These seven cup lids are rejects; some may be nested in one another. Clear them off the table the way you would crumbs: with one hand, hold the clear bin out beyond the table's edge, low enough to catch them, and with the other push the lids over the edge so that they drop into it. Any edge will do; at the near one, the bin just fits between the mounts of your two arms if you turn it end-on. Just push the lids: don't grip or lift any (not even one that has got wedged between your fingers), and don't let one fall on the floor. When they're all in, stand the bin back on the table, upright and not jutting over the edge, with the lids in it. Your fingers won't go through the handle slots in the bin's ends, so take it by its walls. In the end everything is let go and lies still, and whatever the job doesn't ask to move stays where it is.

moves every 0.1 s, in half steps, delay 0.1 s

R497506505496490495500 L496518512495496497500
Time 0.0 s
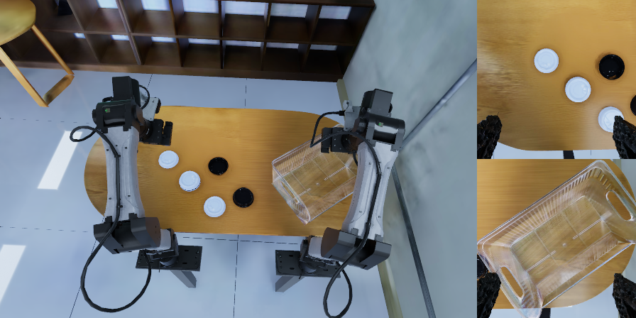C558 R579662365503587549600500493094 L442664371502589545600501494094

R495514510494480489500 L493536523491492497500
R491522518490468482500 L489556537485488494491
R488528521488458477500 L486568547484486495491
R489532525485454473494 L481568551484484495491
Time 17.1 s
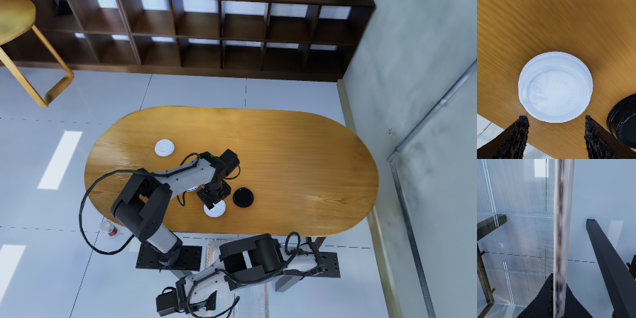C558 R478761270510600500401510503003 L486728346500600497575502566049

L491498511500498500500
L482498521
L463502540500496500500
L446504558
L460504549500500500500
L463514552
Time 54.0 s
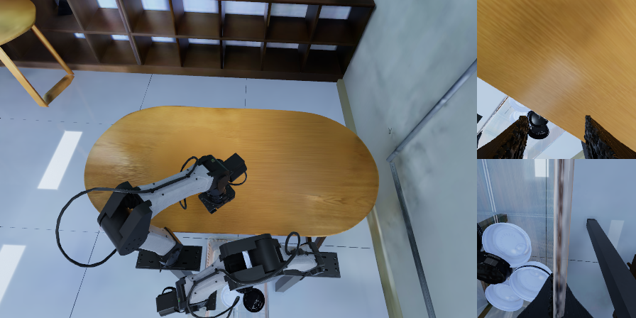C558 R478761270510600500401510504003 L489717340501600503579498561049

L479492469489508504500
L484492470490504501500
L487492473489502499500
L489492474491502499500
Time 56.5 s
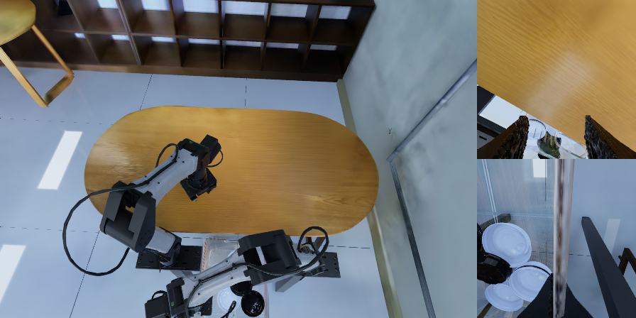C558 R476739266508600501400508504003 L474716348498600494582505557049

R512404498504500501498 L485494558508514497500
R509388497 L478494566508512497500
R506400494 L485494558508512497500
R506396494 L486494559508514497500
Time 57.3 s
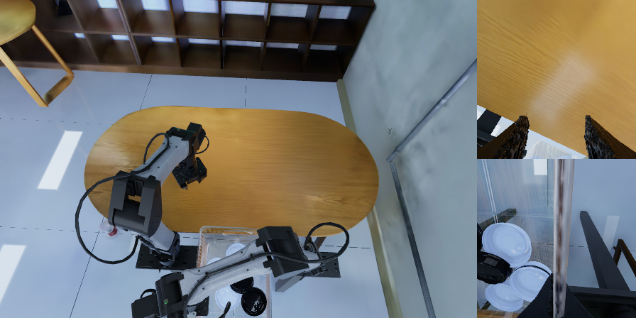C558 R475717266508600503400508505003 L465716358499600494585504553049

R521418537 L470496580508514499500
R519428563504498499498 L457496592508514499500
R515436583 L451498594508516499500
R513450597 L451498592508518499500
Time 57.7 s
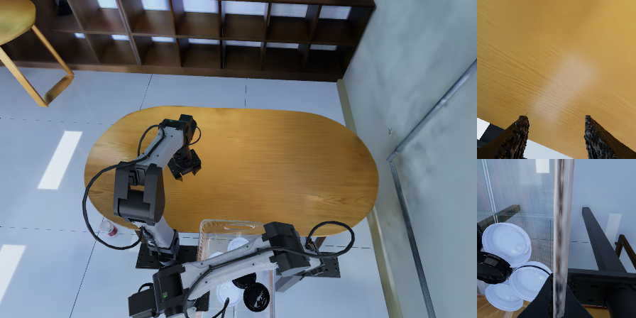C558 R477709270510599503401509506003 L460715367500600494586503551049

R513460597505494503498 L451500592508518499500
R518474593504492499498 L451500592506518500500
R522482590503490497498 L449500589506518500500
R522484590501490497498 L448502585504518501500
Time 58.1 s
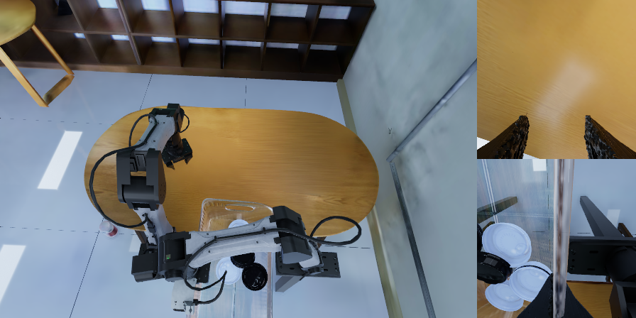C558 R476706285508600503401508508003 L451715379500600496588502547049

R520482590502490499498 L446502579503518501500
R520480590502492499498 L446504577501518502500
R519480589502492499498 L445504575498518501500
R522482590502494499498 L446506573496516501500
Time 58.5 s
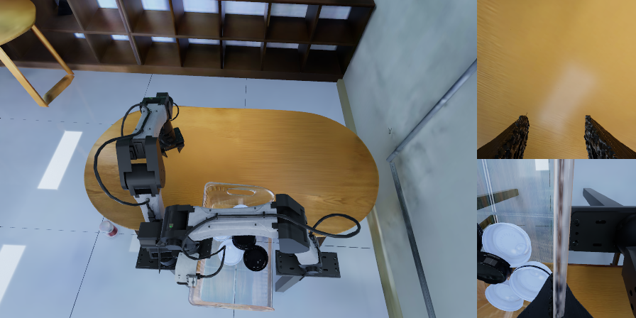C558 R477706299510600502401509509003 L443715391500600499591500542049

R525482589502498499498 L445506569496516501500
R529482587502504499498 L451508561496516501500
R531482587502510499498 L454510553496514501500
R536482583502518499498 L469510534494512500500
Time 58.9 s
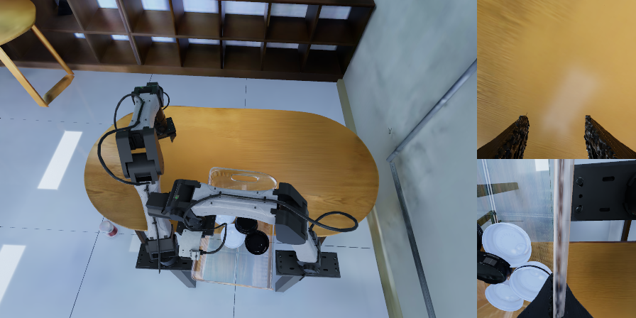C558 R479706313510600500401510513003 L435715403500600500593500538049

R541484585500526500498 L484510516494510500500
R546484580500532500498 L494512502494508500500
R547484573500536500498 L496512501496506499500
R552484567500538500498 L496512506
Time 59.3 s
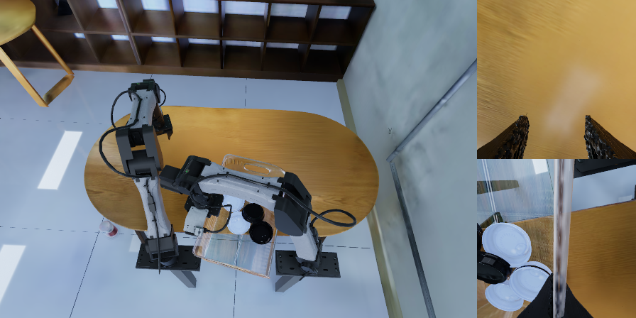C558 R483706329510599499405510528003 L432715405500600498594501535049

R553484565500542500498 L496512506
R556484561500544500498 L496510508
R558482561501546502498 L496508506
R561482558501546502498 L497502505
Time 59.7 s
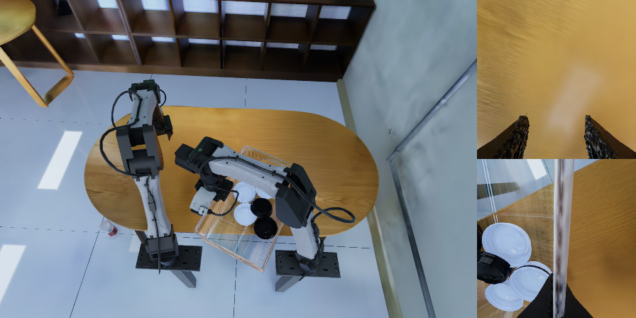C558 R490706341510599496413510548003 L432716405500600497594501533049

R561482558501546502498
R561482556501546502498
R560482554501546502498
R561482551501546504498
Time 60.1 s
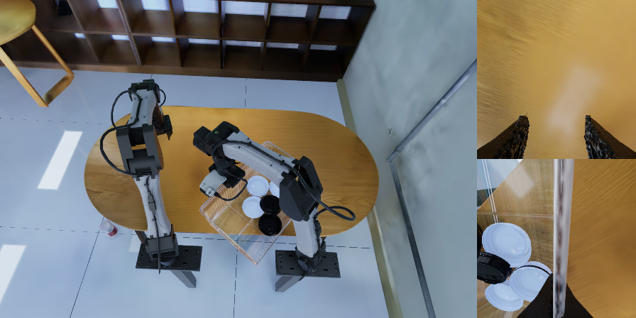C558 R499706353509599495427510568003 L432716406500600497594501533049

R559482552501546504498
R561482551501546504498
R559482552501544504498
R559484552502544506498
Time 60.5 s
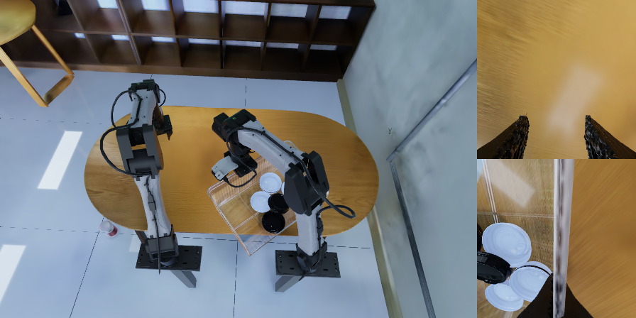C558 R510706363507599493446510584003 L432716406500600497594501533049

R558484552502544506498
R557488551502544506498
R557492551501544504498
R556502549499542504498
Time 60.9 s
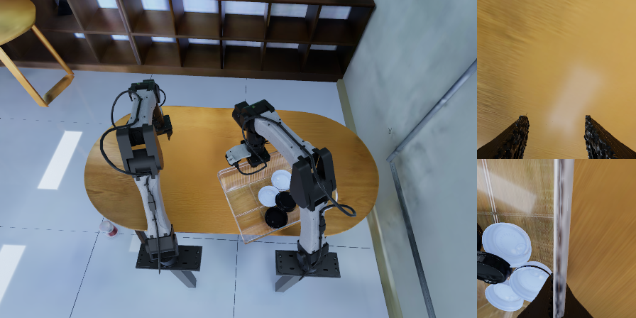C558 R521705372505600493467508594003 L432716406500600497594501533049

R558508548497542503498
R558516546495542504498
R551518544497538503498
R534514533497530503498
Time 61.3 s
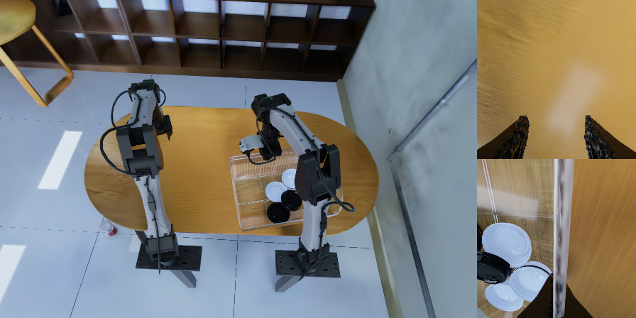C558 R533706380503600492488509599003 L432716406500600497594501533049

R520518527499522504498
R508522525499516504498
R505526522499514504498
R503528522502512506498
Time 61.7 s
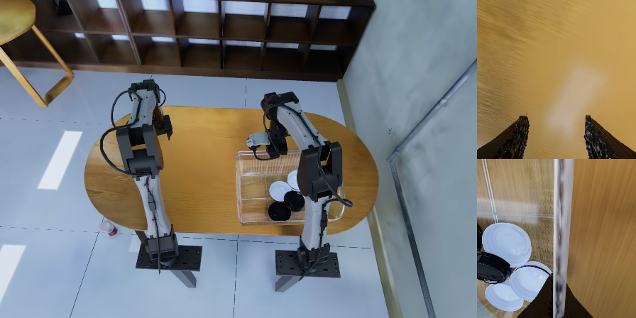C558 R538708382503599489499511599003 L432716406500600497594501533049

R499530522502510506498
R495532516502506506498
R493534511502504506498
R492536509499504504498
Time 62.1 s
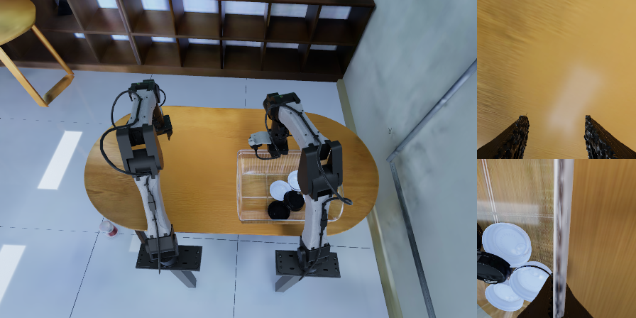C558 R539710384502599490502510600003 L432716406500600497594501533049

R493536511499504504498
R492528513502504506498
R491526511502504506498
R494522513501504504498
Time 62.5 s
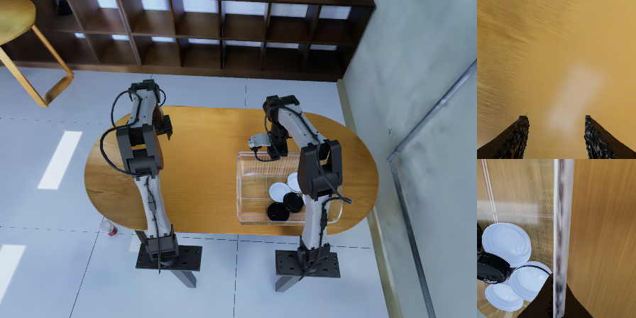C558 R539712383502599489502511599003 L432716406500600497594501533049

R494520513
R496520512
R496520512
R495520510
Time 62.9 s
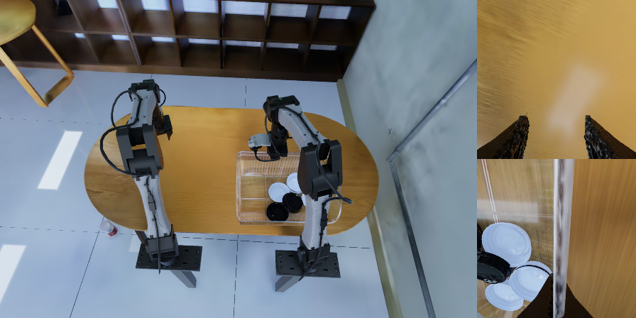C558 R539713384501599490503510599003 L432716406500600497594501533049

R495518510
R499516509
R499514509
R499514509
R499514509502502499540
R499514509502502499540
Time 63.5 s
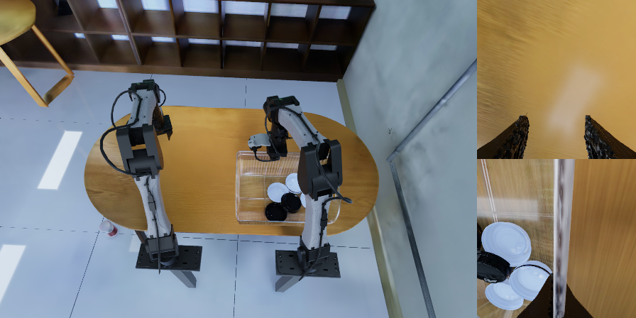C558 R539713384500599489503511599010 L432716406500600497594501533049

R499512509503500501529
R498502513
R497496511507498502500
R499494509
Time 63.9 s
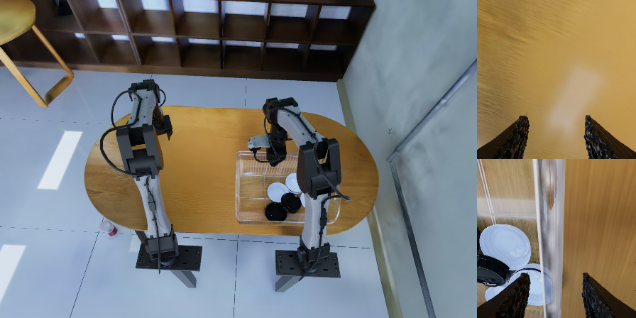C558 R539716384500599488504512599045 L432716406500600497594501533049

R499494504
R501494502
R501470504504498501506
R501446504507498502506
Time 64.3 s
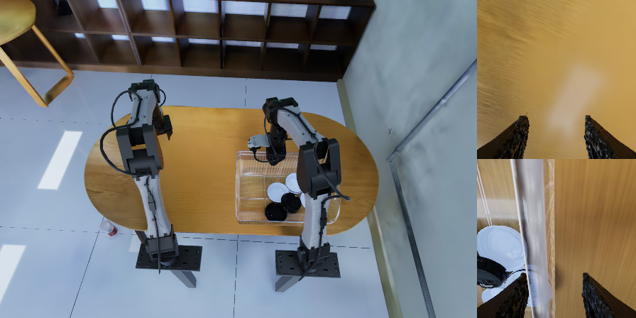C558 R538716385500599489504511599047 L432716406500600497594501533049

R501414508511498503513
R502386506514498504510
R504372494518498504519
R507368483523498505514
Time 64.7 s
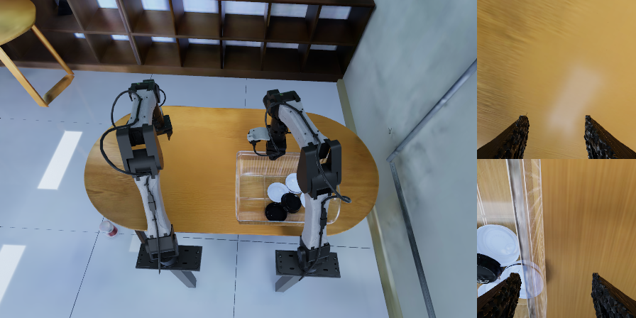C558 R537707389498600497504503600064 L432716406500600497594501533049

R509372476525498506518
R508378478528498508512
R507414483518498504506
R506446485509498503500
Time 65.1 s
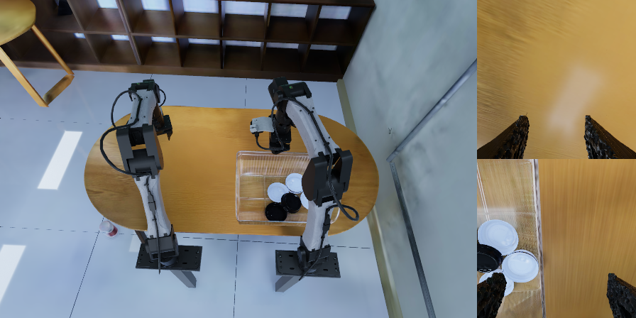C558 R538692389495599510505490599085 L432716406500600497594501533049

R504468486
R504474486
R504474488
R503474489
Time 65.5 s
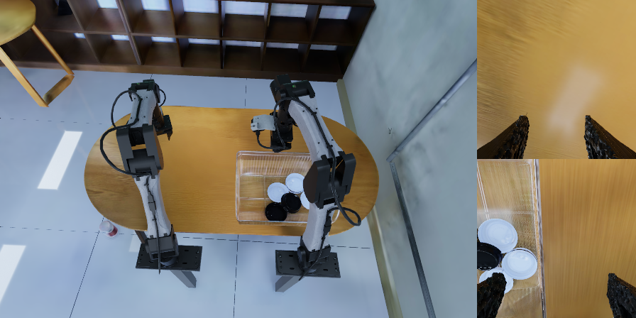C558 R538689388494599511505489599085 L432716406500600497594501533049

R503476491
R502480493
R500486494
R499492496
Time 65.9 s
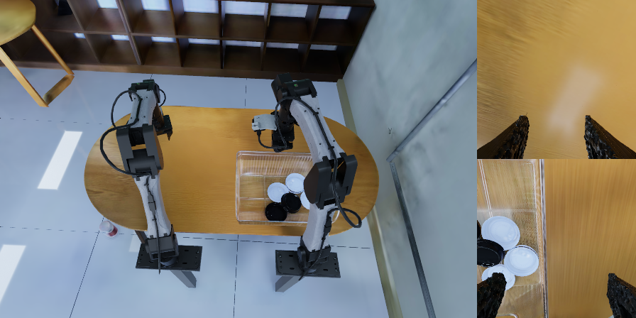C558 R539687387494599512504488599085 L432716406500600497594501533049

hold
hold
R496502501
R499502503
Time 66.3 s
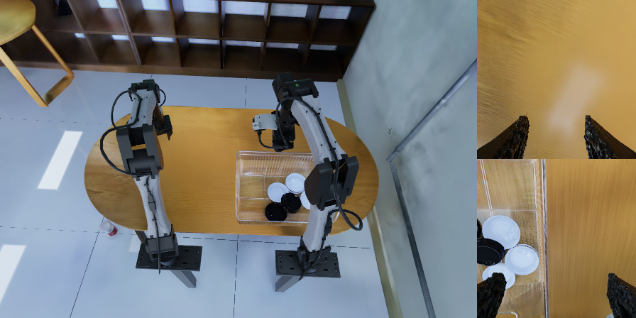C558 R539686387494599513504488599085 L432716406500600497594501533049

hold
hold
hold
hold
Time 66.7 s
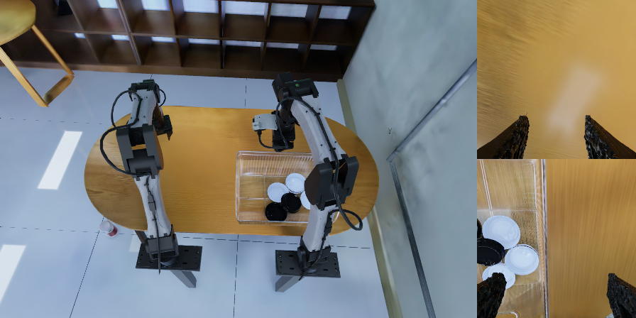C558 R539686387494599513504488599085 L432716406500600497594501533049

hold
hold
hold
hold
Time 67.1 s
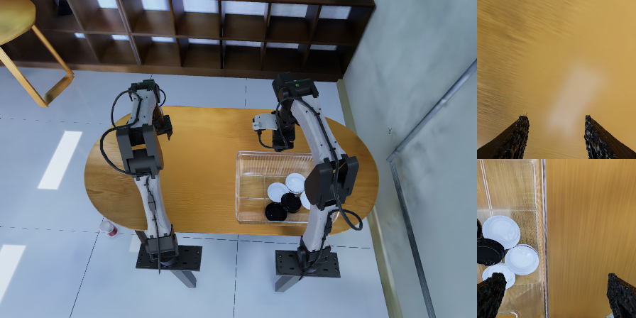C558 R539686387494599513504488599085 L432716406500600497594501533049

hold
hold
hold
hold
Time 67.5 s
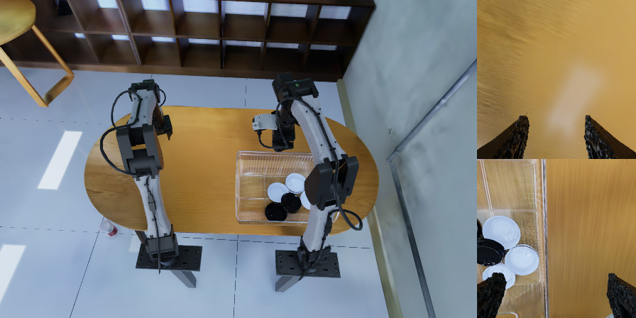C558 R539686387494599513504488599085 L432716406500600497594501533049

done
